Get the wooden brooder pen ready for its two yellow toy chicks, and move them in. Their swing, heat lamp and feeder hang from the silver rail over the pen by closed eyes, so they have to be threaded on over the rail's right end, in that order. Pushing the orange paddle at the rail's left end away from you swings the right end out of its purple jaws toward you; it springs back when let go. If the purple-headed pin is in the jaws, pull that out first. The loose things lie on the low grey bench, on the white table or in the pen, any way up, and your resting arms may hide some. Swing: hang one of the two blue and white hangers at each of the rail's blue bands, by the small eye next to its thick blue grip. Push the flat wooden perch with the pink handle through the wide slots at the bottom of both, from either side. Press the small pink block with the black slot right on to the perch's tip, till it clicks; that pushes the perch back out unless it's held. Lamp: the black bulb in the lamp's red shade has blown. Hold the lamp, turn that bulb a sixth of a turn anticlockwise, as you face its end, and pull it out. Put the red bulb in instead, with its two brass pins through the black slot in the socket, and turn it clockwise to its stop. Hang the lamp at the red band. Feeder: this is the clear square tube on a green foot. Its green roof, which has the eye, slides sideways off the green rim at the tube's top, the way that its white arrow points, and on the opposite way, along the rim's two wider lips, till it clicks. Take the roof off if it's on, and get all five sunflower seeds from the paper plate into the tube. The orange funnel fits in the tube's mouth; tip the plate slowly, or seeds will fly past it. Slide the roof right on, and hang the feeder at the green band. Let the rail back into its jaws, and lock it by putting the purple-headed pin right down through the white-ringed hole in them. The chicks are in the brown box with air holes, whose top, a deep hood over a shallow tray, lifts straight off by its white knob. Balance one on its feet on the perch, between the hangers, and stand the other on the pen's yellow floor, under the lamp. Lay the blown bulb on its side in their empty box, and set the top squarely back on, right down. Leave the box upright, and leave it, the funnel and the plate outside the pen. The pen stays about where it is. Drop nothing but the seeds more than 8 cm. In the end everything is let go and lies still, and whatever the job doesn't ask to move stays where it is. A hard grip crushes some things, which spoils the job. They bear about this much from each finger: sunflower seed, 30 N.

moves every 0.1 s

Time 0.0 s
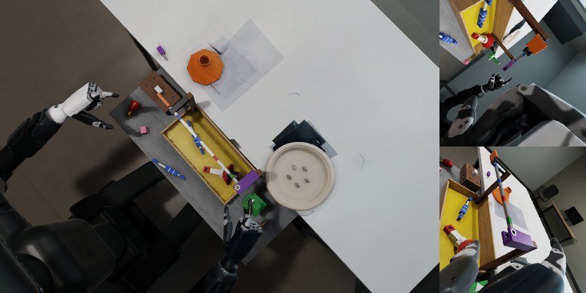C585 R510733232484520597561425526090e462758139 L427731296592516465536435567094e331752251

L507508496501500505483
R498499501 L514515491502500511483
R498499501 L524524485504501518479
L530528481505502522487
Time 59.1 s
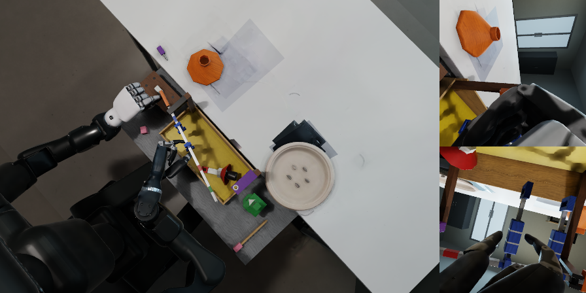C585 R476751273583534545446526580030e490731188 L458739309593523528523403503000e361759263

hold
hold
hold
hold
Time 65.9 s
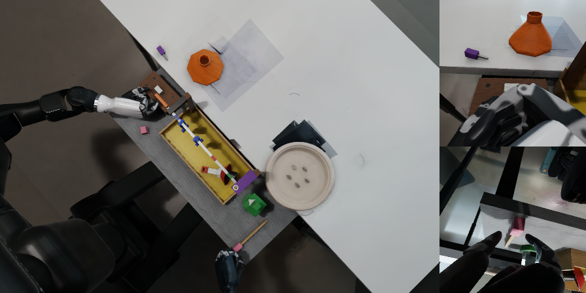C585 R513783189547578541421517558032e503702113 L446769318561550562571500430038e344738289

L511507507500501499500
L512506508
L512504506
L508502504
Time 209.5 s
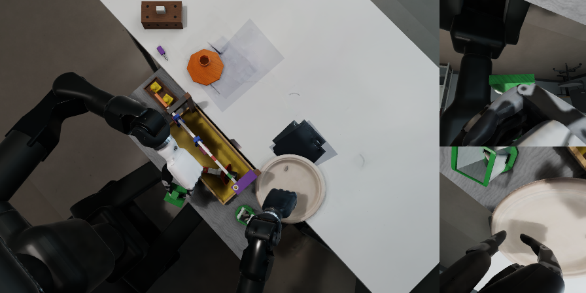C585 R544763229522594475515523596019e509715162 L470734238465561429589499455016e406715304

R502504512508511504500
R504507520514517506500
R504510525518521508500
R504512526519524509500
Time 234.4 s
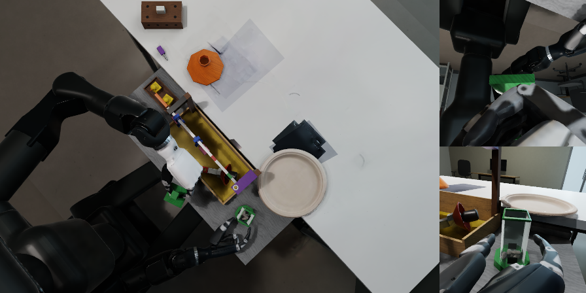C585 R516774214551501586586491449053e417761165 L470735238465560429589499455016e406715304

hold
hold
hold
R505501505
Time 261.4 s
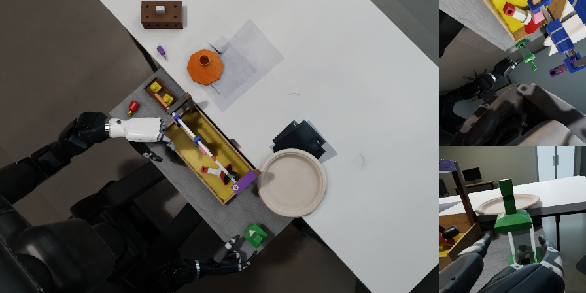C585 R521770199567501574573517434065e423763150 L463738266553545428584458535038e371759264

R515497514
R516498513
R513498513
R512498511e521501501
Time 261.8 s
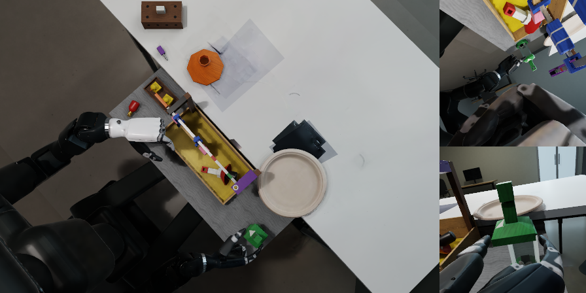C585 R525770204567502574573518434065e429764152 L463738266553545428584458535038e371759264

R508499507e516501497
R506498502
R503498499
hold
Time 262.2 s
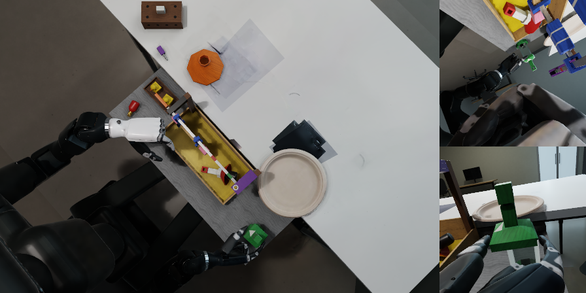C585 R527769205567502575573518434065e433764151 L463738266552545428584458535038e371759264

hold
hold
hold
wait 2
R500501498500501500490
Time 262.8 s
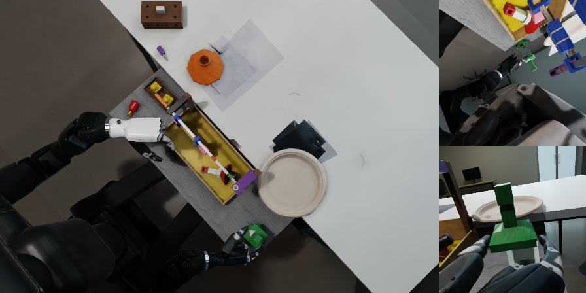C585 R527769205567502574573517434065e433764151 L463738266552545428584458535038e371759264

R500502497500502500490
R500503496500501501487
R500503496500500501490e506500490
R500502498500500501460e506500490
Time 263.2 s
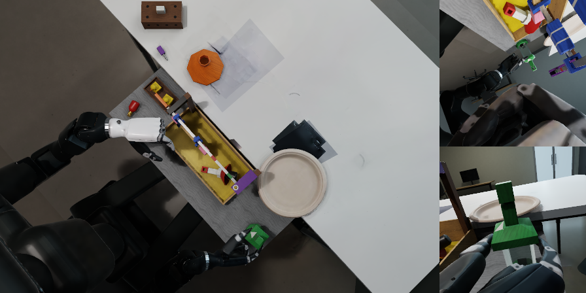C585 R527770204568501573572519433049e433764150 L463738266552545428584458535038e371759264

R501501498500499500460
R501500498500500500460
R500500499500500500460
R499500500500500500460
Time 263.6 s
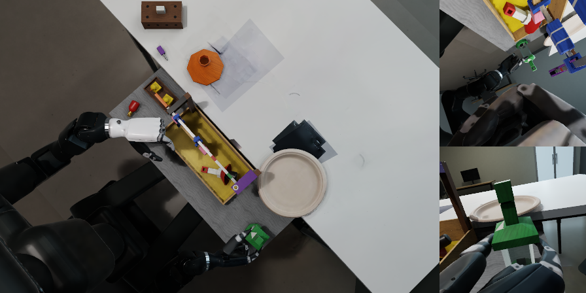C585 R527770204568502574572519433047e434764149 L463738266552545428584458535038e371759264

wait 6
R500500500500500500506
hold
R500500500500500500514
R500500501500500500512e505500495
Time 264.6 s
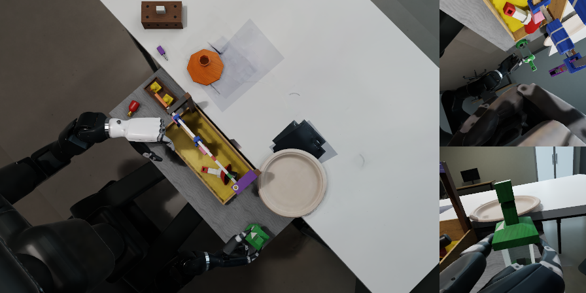C585 R527770204568502573572519433048e434764149 L463738266552545428584458535038e371759264

R499500501500500500514e505500495
R501499500500500499511
R500499501500500499515
R499500503500500500512
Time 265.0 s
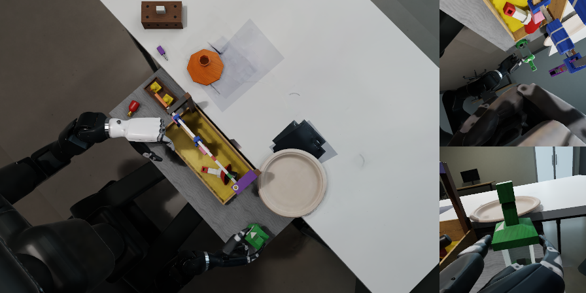C585 R527770204568501573572519433064e435764148 L463738266552545428584458535039e371759264

R499500502500500500507
R499500502
hold
hold
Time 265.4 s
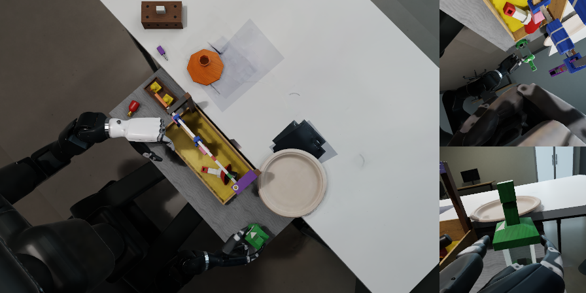C585 R527770204568501573572519433067e435764148 L463738266552545428584458535039e371759264

hold
hold
hold
R493499493
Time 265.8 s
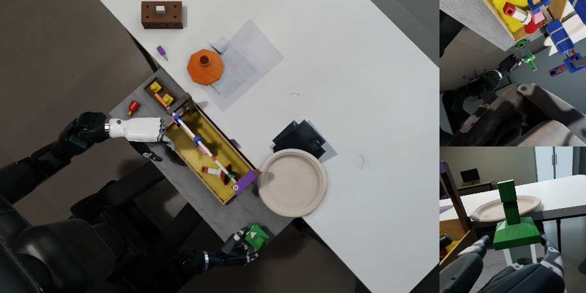C585 R527770204568501573572519433067e434764147 L463738266552545428584458535039e371759264

R486497486501499500500
R481499478
R479502474
R481504478
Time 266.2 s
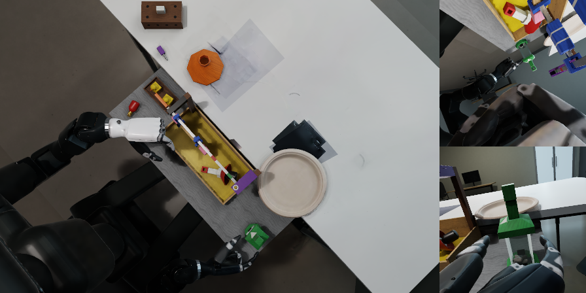C585 R521768197568500573572518433067e429763141 L463738266552545428584458535039e371759264

R484504482
R490503490
R495501496
hold
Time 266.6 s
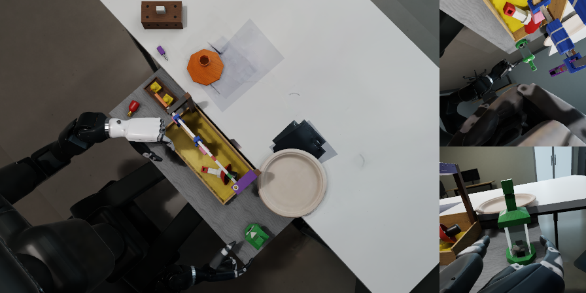C585 R518769193568501573572518433067e425762138 L463738266552545428584458535039e371759264

hold
hold
hold
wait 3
R493498506496495496496
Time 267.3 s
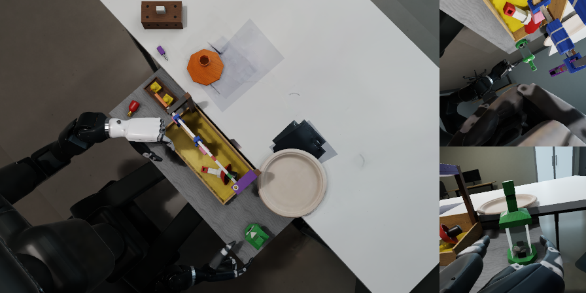C585 R517769195567501575573518434067e425762137 L463738266552545428584458535039e371759264

R487495512492490493500
R479492517487484488500
R473489521484480484500
R470488523483478483492
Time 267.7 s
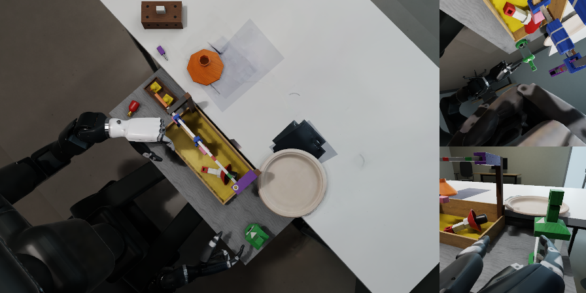C585 R507765204547505588588494453065e428760129 L463738266552545428584458535039e371759264

R470487524482477483492
R470487524481476482491e532491473
R471486525482476481495e537491477
R473484526482475481493
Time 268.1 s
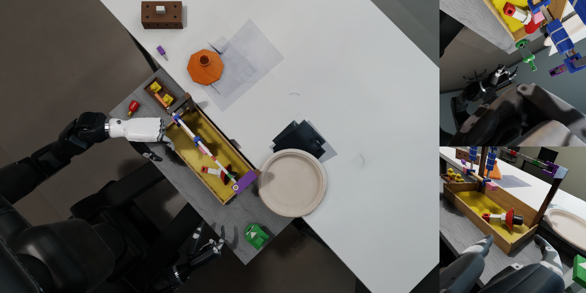C585 R492761215517521596593466491054e436757121 L463738266552545428584458535039e371759264

R473483527482475481495
R474481528483476480493
R473481530484477481495
R476488532484479485494
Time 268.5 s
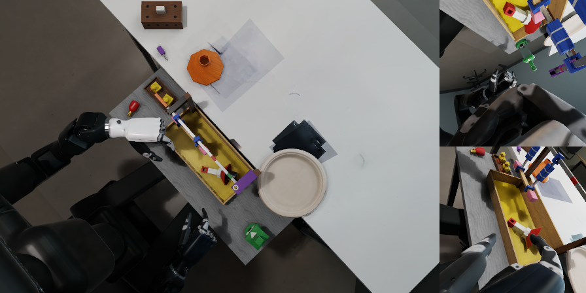C585 R480757226492547588576446536044e443758125 L463738266552545428584458535039e371759264

R484491533484480485500
R502499530481481483500
R513507529479482482500
R523512528477483480500e560493540
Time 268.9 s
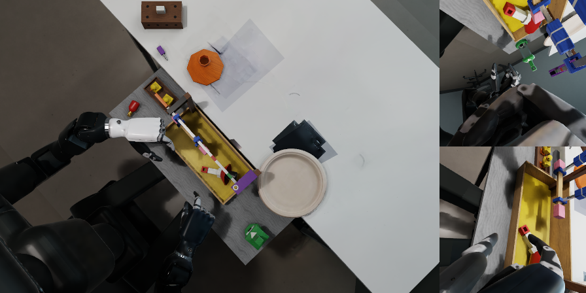C585 R478762236482574564551451571041e456759137 L463738266552545428584458535039e371759264

R528513528476483479500e557488544
R528512530477483480500
R528511531477484480500
R529510531478484479500e540478552
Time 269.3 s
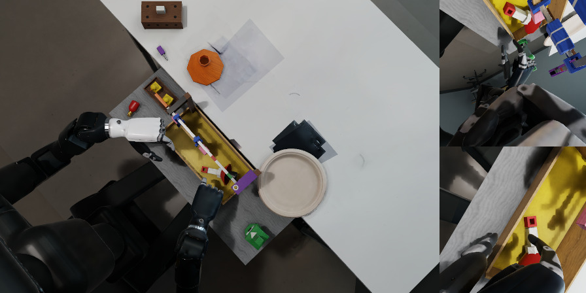C585 R486772244492595529521473594041e475753153 L463738266552545428584458535039e371759264

R527508532479484480500e532477555
R519508531481486484500
R517507529482486485500
R516501523488490488500
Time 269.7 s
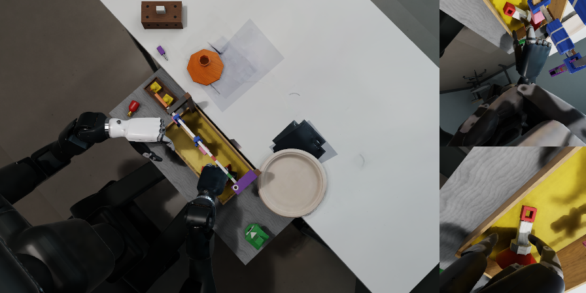C585 R493778252508600501499499600041e485745169 L463738266552545428584458535039e371759264

R512497518493494492500
R506496511497497496500
R503497506
R501498503
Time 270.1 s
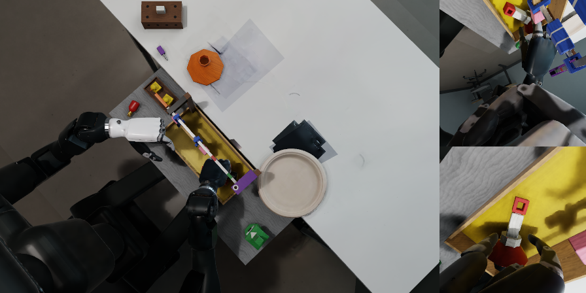C585 R496778255513599497495504600041e487742175 L463738266552545428584458535039e371759264

hold
hold
hold
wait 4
R501508500
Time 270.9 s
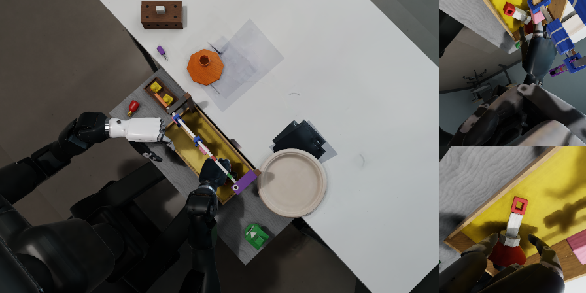C585 R496778255514599496495504600041e487742175 L463738266552545428584458535039e371759264

R502516500
R501517500
R500515498
R500510499
